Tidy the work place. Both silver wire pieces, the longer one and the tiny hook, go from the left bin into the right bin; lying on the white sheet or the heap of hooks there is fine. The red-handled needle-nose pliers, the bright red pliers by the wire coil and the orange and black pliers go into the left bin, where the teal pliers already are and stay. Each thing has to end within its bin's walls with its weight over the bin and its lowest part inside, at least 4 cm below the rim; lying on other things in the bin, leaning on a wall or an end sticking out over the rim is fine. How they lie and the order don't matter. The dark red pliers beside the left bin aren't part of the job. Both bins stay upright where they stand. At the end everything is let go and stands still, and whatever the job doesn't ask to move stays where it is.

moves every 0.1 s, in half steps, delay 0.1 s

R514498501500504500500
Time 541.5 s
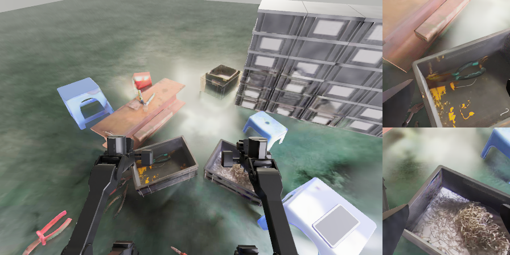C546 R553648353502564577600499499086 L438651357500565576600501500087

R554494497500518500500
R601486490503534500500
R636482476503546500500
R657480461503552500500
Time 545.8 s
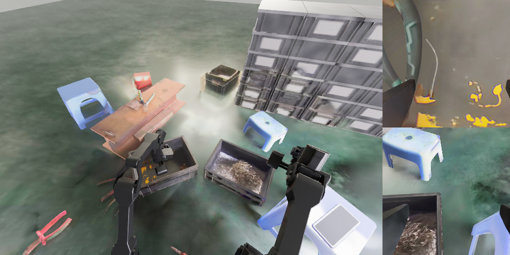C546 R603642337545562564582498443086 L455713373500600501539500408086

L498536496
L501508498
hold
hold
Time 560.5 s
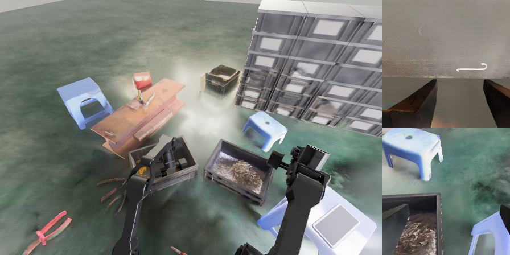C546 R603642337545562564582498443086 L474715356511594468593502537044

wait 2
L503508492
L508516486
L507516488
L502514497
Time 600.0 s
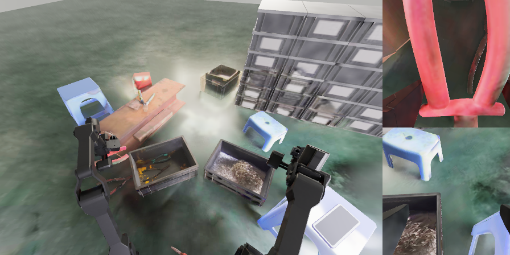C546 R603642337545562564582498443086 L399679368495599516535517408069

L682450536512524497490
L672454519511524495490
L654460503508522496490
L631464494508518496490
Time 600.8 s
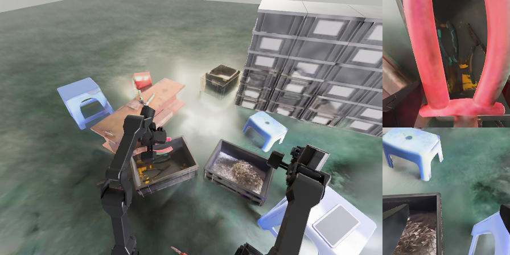C546 R603642337545562564582498443086 L454664373505596528511527404069

hold
hold
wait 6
L502524507497496498490
L505582521487488498490
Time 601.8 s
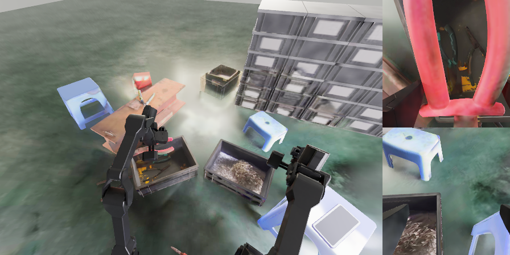C546 R603642337545562564582498443086 L455664373505596527511527404069

L503654530475476497490
L502708521467468498490
L500720497466466500490
L496690478472470502490
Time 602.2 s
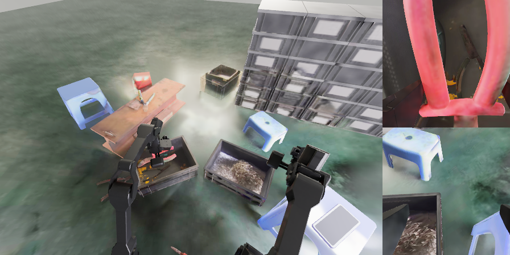C546 R603642337545562564582498443086 L455696376502599511528510404069

L498622476482480501490
L498550489492492501490
L500506500
L500496503
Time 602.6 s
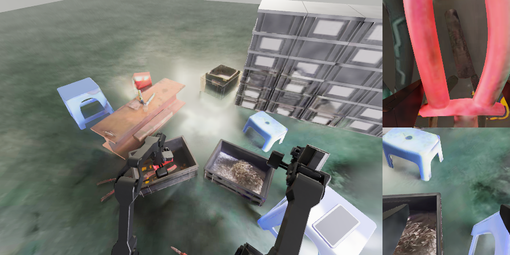C546 R603642337545562564582498443086 L454717372500600500539500408069

hold
hold
hold
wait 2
L500498497500500500516
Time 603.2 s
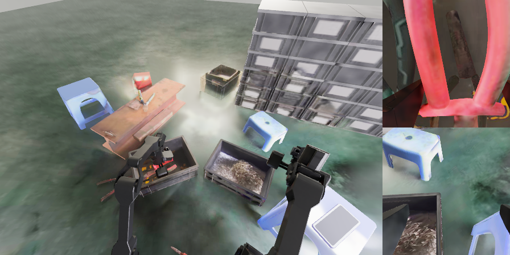C546 R603642337545562564582498443086 L454717373500600500539500408069

L500496497500500500516
L500496500500500500516
hold
hold
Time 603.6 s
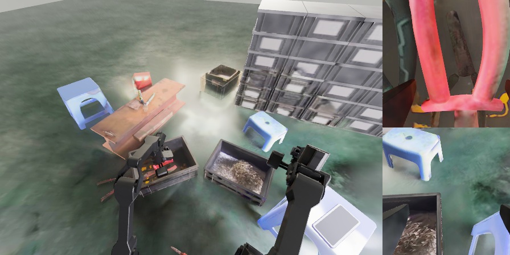C546 R603642337545562564582498443086 L454716373500600500539500408084

L498504499
L501504498
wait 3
L503488500
L509454501
L518414499501502498500
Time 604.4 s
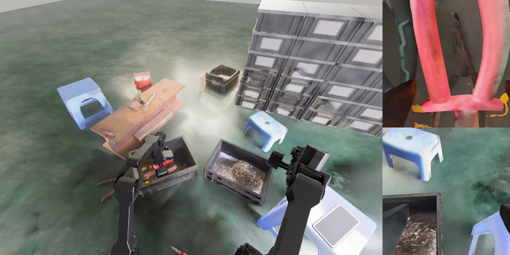C546 R603642337545562564582498443086 L455714373500600500539500408084

L523386489502504497500
L524380480502504497500
L518396476501504498500
L510430483
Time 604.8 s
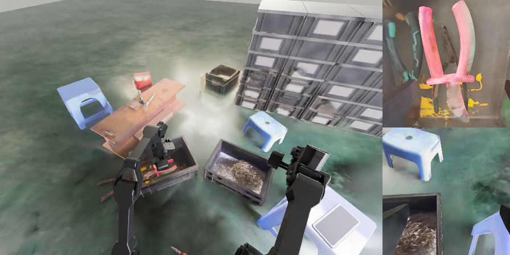C546 R603642337545562564582498443086 L459693371502600501536500407084

L504470491
L500496497
hold
hold
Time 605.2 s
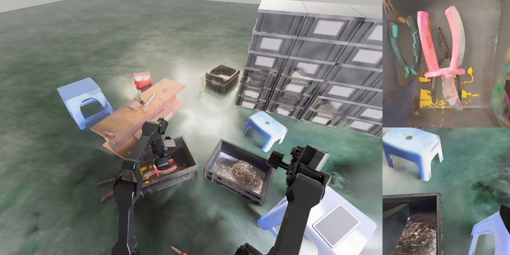C546 R603642337545562564582498443086 L460687369502600501535500406084

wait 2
L508496496500502497500
L526494484501506496500
L552490466502514494500
L577488442501520491500
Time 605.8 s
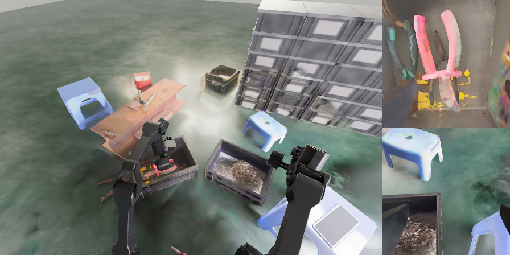C546 R603642337545562564582498443086 L463686367504600501533500406084

L592486421501526488500
L599486399501530488500
L601488378501534486500
L592494359499538484500
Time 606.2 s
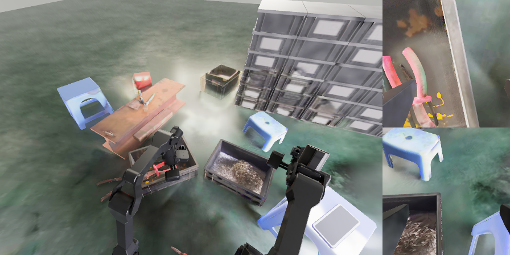C546 R603642337545562564582498443086 L481683350511599501515499401084

L582500347497540483500
L564508337497542483500
L546514331496542482500
L525522333495542484500
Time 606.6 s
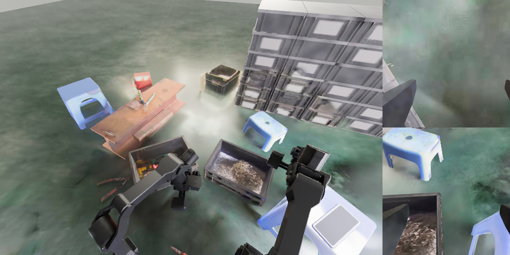C546 R603642337545562564582498443086 L495683323521598496490498400084

L508526343493540485500
L492532355492536487500
L483532374492534487500
L476532394493530490500
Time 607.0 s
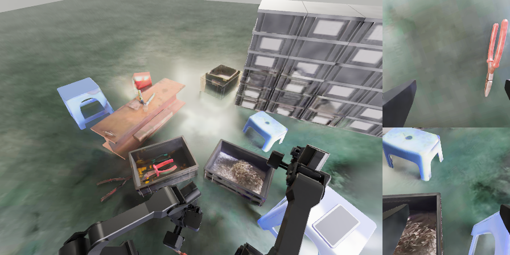C546 R603642337545562564582498443086 L497688288530594484460496408084

L476528418493524492500
L479522440496518495500
L488514466498510496500
L495506486
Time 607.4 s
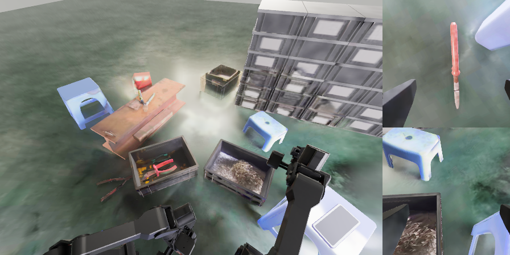C546 R603642337545562564582498443086 L493693273531592476446496416084

hold
hold
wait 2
L504508501
L513532499
